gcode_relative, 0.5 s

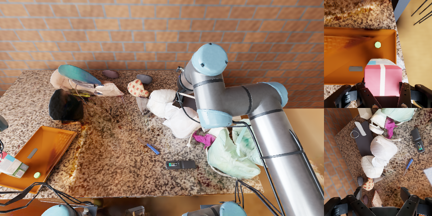R 407 -134 527, 52 12 -85, -81 37 -45, 87. L 266 758 204, 0 0 -100, -97 23 0, 64. Camera -75 -48 998, 64 -2 -77, -2 -100 2

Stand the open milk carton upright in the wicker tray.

T1 G91 G1 X0.0 Y0.0 Z0.0 A0.0 B0.0 C0.0 S87.4
T2 G91 G1 X0.4 Y0.1 Z-5.0 A0.1 B-0.1 C0.2 S87.4
